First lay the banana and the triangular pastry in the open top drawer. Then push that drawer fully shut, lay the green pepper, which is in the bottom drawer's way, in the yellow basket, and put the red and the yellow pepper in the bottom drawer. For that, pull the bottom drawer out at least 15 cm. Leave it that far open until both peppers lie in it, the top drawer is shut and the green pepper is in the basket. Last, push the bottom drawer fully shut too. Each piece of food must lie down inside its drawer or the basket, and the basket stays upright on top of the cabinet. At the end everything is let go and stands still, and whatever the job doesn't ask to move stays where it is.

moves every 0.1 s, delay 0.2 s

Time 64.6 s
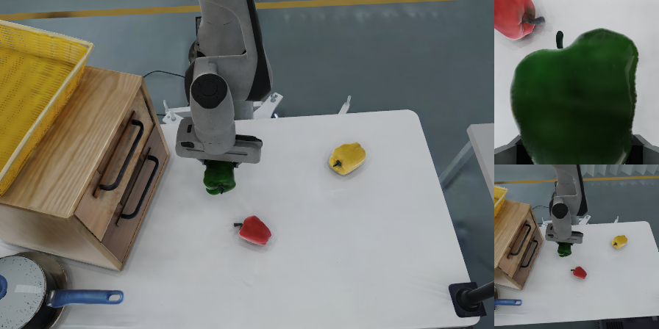C561 R479728374500600500400500510062e476592452

R499503498
R500503498
R500503498
R500503498
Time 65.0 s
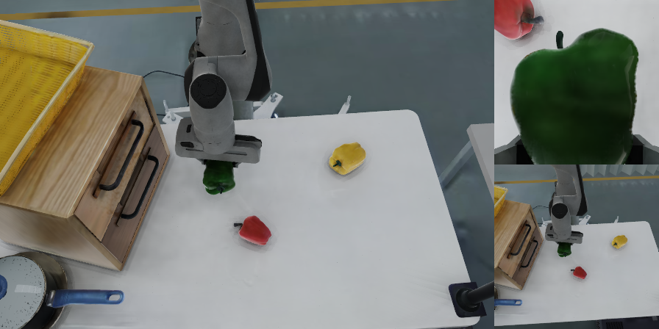C561 R479728374500600500401500510062e475592452

R500503498
R500502497
R500501497
R500500496
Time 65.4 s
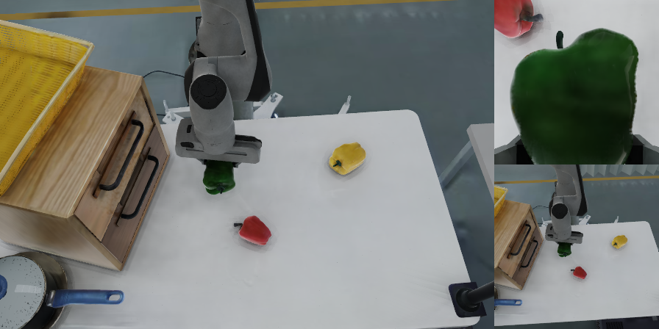C561 R479729375500600501401500510062e475592452

R500500496
R500500497
hold
hold
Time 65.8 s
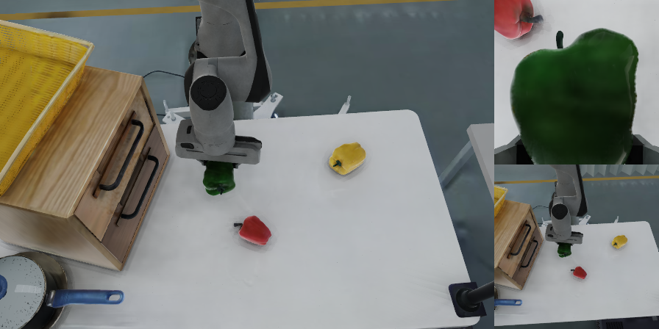C561 R479729374500600501401500510062e475593451

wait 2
R500486501499499501500
R501472501499499502500
R500448502499499504500
R500428505500499506500
R497414507500499507500
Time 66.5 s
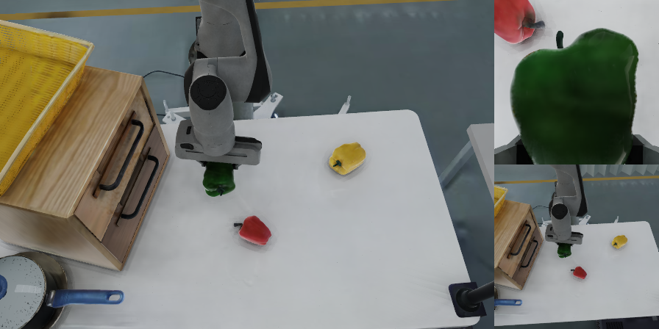C561 R479727372500600499400500510062e475592453

R494408510500500508500
R487410512500501507500
R481415513500501506500
R473420513500501505500
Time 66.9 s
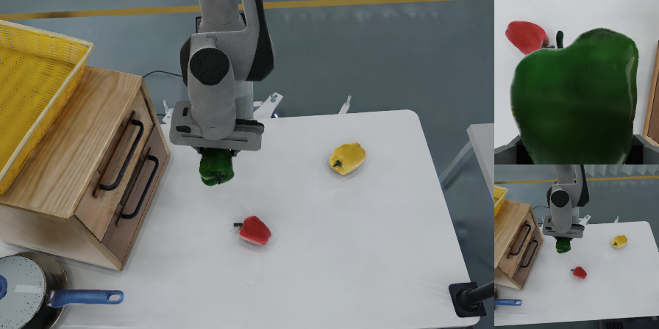C561 R479705371496600499400496507062e476586467

R466423513501501504500
R458427512501500502500
R453429512
R448432512500499500500
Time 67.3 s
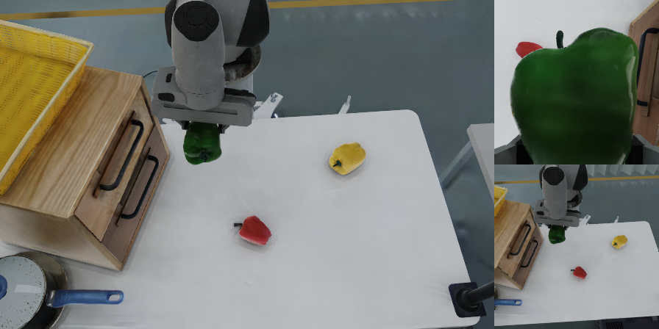C561 R472682372493600497401493508062e475582482

R446435512
R444438512500499498500
R443441512
R442444512501500497500
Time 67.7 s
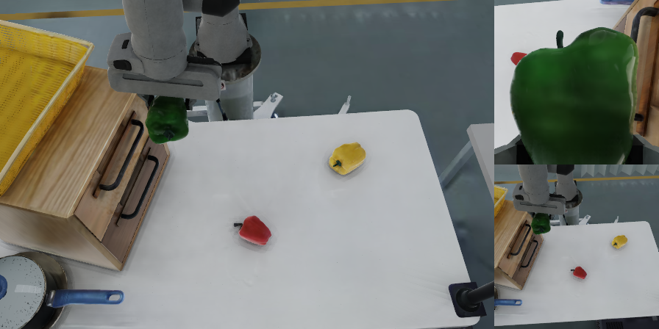C561 R457662372493600496400493507062e473581490

R441447512501500496500
R439451512501500496500
R437454512501501495500
R442465511501501496500
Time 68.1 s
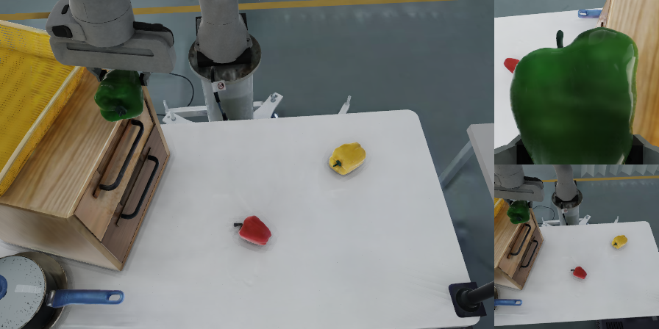C561 R438646374494600494400495506062e471581492

R447474508501501496500
R452482506502501496500
R466489504503501497500
R465494504503501497500
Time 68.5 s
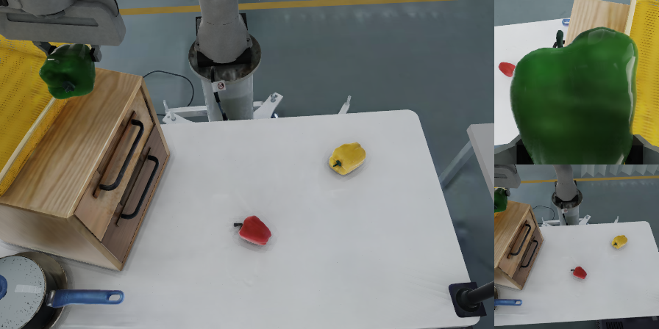C561 R420635376497600492400498507062e469582491

R462496505503501497500
R456497507503501497500
R462498507503502497500
R462503507503502497500
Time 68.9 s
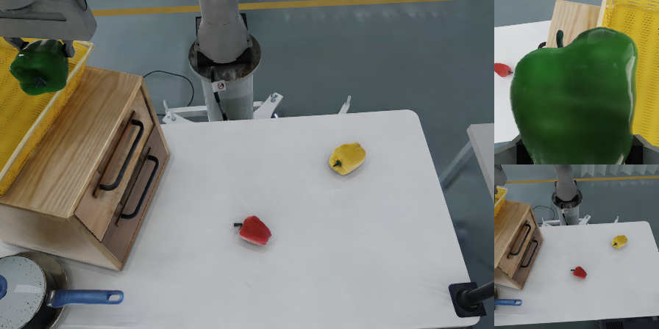C561 R409633377499600493400499507062e467582487

R462507507504501496500
R460511507504501496500
R460518506504501496500
R461525506504501497500
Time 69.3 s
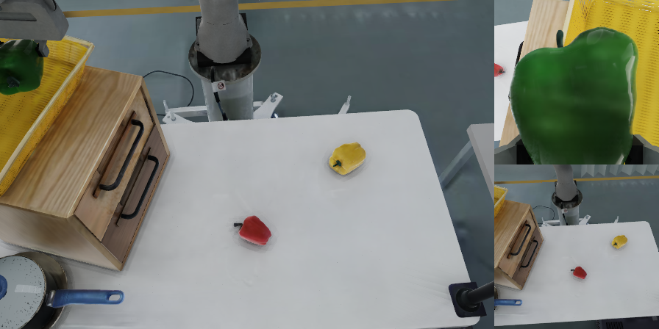C561 R398635378500600494400501507062e464583481

R467526505504500497500
R474528503504500498500
R481526500503500499500
R486523499
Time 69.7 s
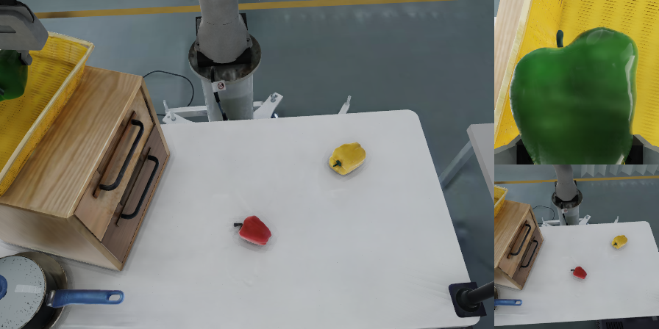C561 R388641380503600497400503507062e462584475

R490515500
R493512501
R494510503
R495510504
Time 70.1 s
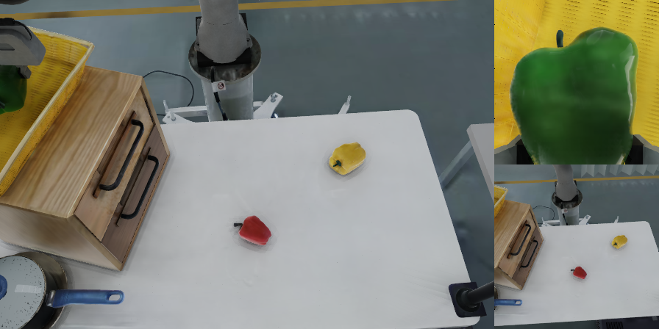C561 R383650379503600500400503507062e459586470

R496511505
R497511505500501499500
R498510505
R499509505
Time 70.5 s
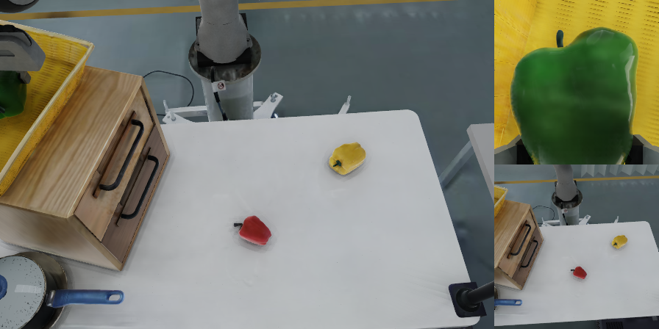C561 R382653378503600500400503506062e459587468

R499509505
R499507506
R500505506
R500503506499501499516
